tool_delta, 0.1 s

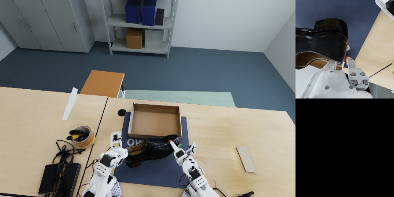R 137 663 251, -39 39 84, 32 91 -27, 39. L -94 658 220, 23 85 47, -96 29 -6, 14. Camera 766, 2 78 63, 100 -3 0

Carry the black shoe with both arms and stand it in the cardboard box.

R510473501502504500461 L478487483500497499486
